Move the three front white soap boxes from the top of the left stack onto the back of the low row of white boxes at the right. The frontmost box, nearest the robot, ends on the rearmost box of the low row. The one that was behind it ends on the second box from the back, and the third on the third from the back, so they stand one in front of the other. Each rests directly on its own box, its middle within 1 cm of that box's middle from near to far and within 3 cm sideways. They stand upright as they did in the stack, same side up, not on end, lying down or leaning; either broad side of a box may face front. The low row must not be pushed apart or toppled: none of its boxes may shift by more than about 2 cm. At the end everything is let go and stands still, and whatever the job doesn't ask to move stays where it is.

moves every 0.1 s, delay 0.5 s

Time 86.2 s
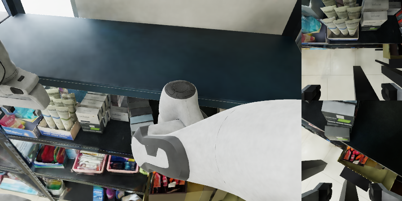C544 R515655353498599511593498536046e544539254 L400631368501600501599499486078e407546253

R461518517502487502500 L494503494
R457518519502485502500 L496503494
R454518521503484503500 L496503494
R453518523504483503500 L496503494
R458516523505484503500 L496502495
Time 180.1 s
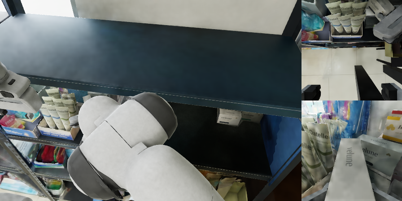C544 R437678413460558571588502547028e490584312 L395632366501600502599500484078e407546251

R499501502
R499501502
R499501502
R512495496499503499500
R525490490499505498500
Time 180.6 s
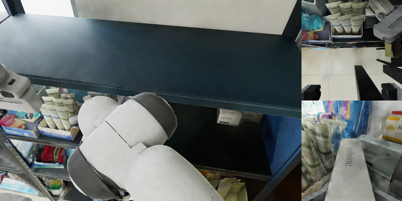C544 R437678413460558571588501548028e490584311 L395632366501600502599500484078e407546251

R530487486499506497500
R535482480498507497500
R538478475497507497500
R536478474497506497500
R539477473496506498500
R542477472496506498500
R540479474496506499500
R542480473496506499500
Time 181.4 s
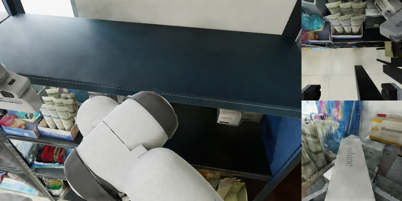C544 R445676412466558574591499542028e490580309 L395632366501600502599500484078e407546251

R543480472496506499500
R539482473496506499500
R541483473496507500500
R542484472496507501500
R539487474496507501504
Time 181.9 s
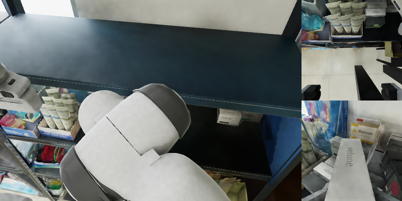C544 R459669407474561575594498534028e494570303 L395632366501600502599500484078e407546251

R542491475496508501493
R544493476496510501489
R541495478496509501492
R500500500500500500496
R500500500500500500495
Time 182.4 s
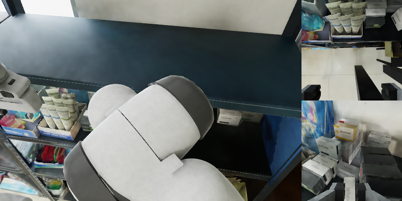C544 R474663401482562576597498525018e500562298 L395632366501600502599500484078e407546251

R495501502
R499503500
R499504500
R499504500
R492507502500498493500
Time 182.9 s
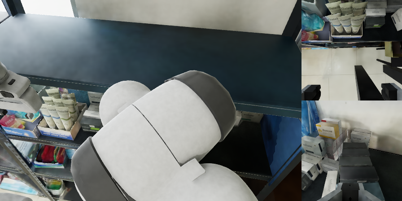C544 R487661397489563577599498516000e504557295 L395632366501600502599500484078e407546251

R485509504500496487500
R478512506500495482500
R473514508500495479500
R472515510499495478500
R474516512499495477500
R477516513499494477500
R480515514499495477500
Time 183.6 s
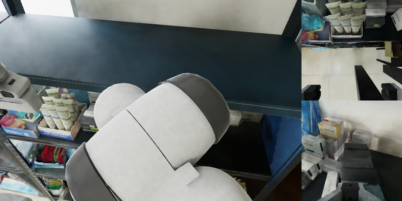C544 R485661398491564577598492518000e501558293 L395632366501600502599500484078e407546251

R483516515499495477500
R484517516498495477500
R485518516497495477500
R487519516497495477500
R489520517496495477500
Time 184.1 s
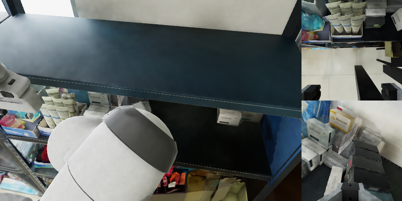C544 R476665399502566575591468526000e487568283 L395632366501600502599500484078e407546251

R491521517495495476500
R494522518494494476500
R497522518493494475500
R500522518493493476500
R503521518493494478500
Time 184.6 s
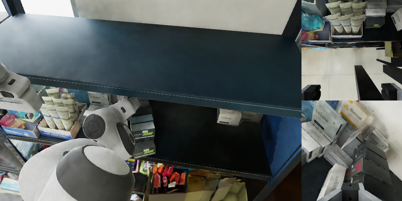C544 R470671403513567573578447535000e476581276 L395632366501600502599500484078e407546251

R505519518493495481500
R506516517494496484500
R506513515495496487500
R505512512495497489500
R505512510494497489500
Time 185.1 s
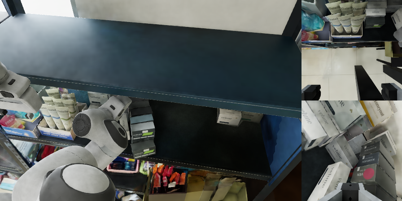C544 R468678407525568569558432545000e471592275 L395632366501600502599500484078e407546251

R504513509494497490500
R504513509494498491500
R503511507496499493500
R503509506497500495500
R502507504498500496500
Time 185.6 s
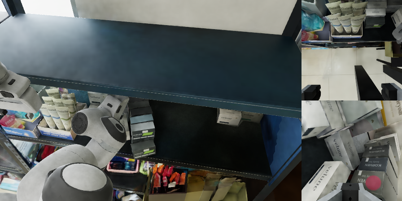C544 R469682411532567567544427552000e469597278 L395632366501600502599500484078e407546251

R503507503498500497500
R503506503498501497500
R503506503498501497500
R502505503
R501504502
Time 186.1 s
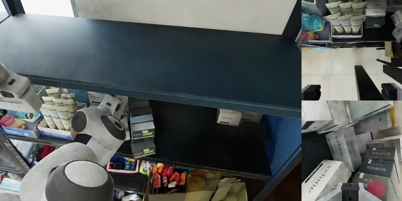C544 R469684413534567566537426556000e469598280 L395632366501600502599500484078e407546251

R500502501
hold
hold
hold
hold
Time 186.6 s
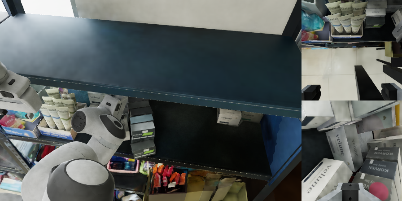C544 R470685413536567564535426558000e469599281 L395632366501600502599500484078e407546251

hold
R501503499
R502505500
R503509501
R503511502
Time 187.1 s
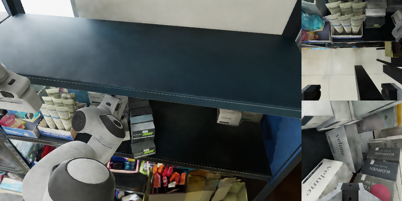C544 R470686413537567564535426557000e470599282 L395632366501600502599500484078e407546251

R502509501
R501505500
R498503493
R498502493e500497496 Le500500500
R497501487
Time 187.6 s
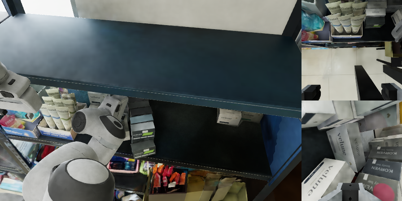C544 R470687413537567564535426557000e469600282 L395632366501600502599500484078e407546251

R497501487e500493492 Le500500500
R496501482
R498501483e501489491 Le500500500
R498501480
R498502478
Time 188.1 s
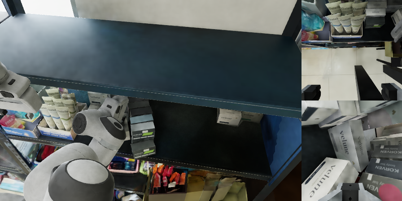C544 R470689413538567564535426557000e469601282 L395632366501600502599500484078e407546251

R499502479
R500502482e502487491 Le500500500
R500502481
R500502480499499503500
R499502479499499503500
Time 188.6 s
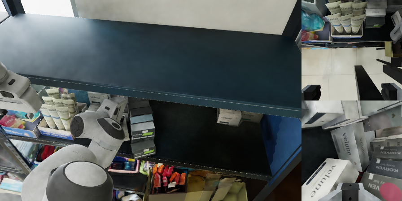C544 R469689411538566565534425556000e469600281 L395632366501600502599500484078e407546251

R499501480498499503500e502486491 Le500500500
R499501480
R499501481
R500501483
R500501485
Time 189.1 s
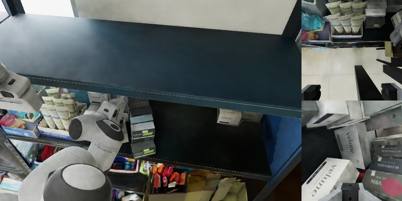C544 R469689409538565565534424556000e469600279 L395632366501600502599500484078e407546251

R500501486
R501501487
R501501488
R501501489
R501501492
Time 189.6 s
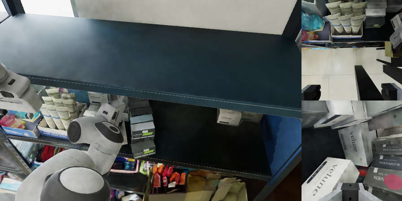C544 R468689406538566565535425556000e469598277 L395632366501600502599500484078e407546251

R501501495
hold
hold
R500501502
R500501502
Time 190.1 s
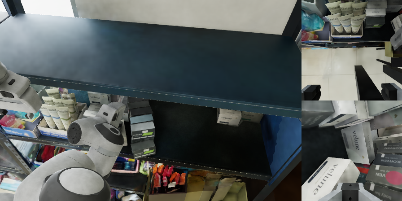C544 R468689404537567565536426557000e469597276 L395632366501600502599500484078e407546251

R500501502
R500501502
R500501502
R500501502
R500501502
R500501502
R500501502e500502502 Le500500500
R497501496
R497501496e500498498 Le500500500
R493500491
R493500491e501495495 Le500500500
R494500491e502493497 Le500500500
R491501485
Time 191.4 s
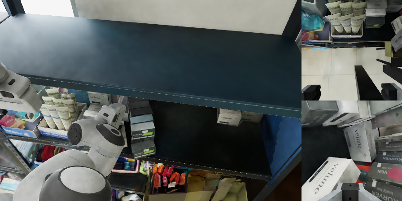C544 R468689402536568564536427557000e470595276 L395632366501600502599500484078e407546251

R493501486e502490494 Le500500500
R491501480
R493500481
R494500481
R497491483501505503500
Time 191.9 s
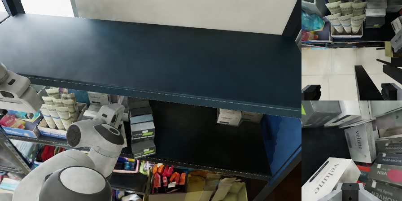C544 R467689402536567565534425557000e470595275 L395632366501600502599500484078e407546251

R500482485502508506500
R502481483505512511500
R502480481508514516500
R503482485506512514500e504485482 Le500500500
R502483485508511515500
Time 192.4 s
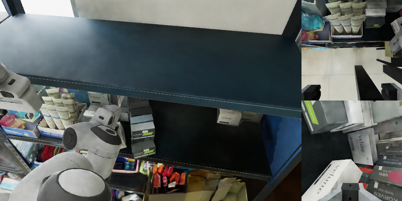C544 R464688400535566566534425557000e470594274 L395632366501600502599500484078e407546251

R502485490506508512500e505486488 Le500500500
R502484489507509515500
R501485492506507511511e505487490 Le500500500
R501484489507508514511
R501485491505506510509e505487489 Le500500500
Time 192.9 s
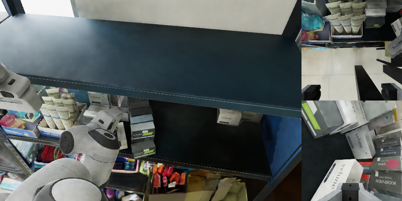C544 R464686395534567566547427549000e470592269 L395632366501600502599500484078e407546251

R501485488506507513500
R501486491505505510511e505488489 Le500500500
R500487488506506513512
R500488485507507515506
R501488488506506512510e504491486 Le500500500
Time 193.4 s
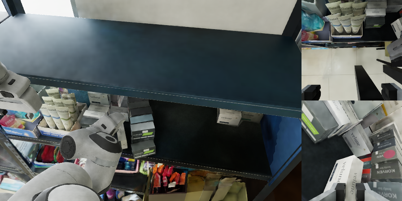C544 R463686391531567568562432539012e470591266 L395632366501600502599500484078e407546251

R501489485506507514511
R501491484506508516507
R502494483507508518511
R502493487505507514511e502497485 Le500500500
R503497486505507514507
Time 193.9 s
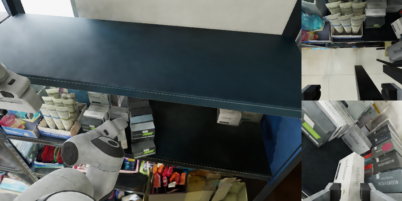C544 R463686387526566570573439531025e471590263 L395632366501600502599500484078e407546251

R502500486505507515511
R503503486506507515511
R503503489506506513506
R504502493506505511511
R504501496505505509511
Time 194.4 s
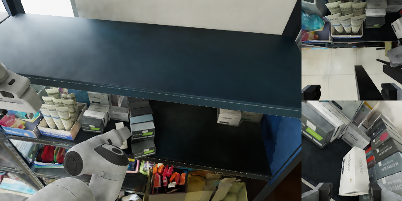C544 R463686383521566572583449522045e471590259 L395632366501600502599500484078e407546251

R503498500505504507507e498507494 Le500500500
R502498501505503506500
R501496502504502505500e498506496 Le500500500
R502498501504502505500
R502497502504502504500
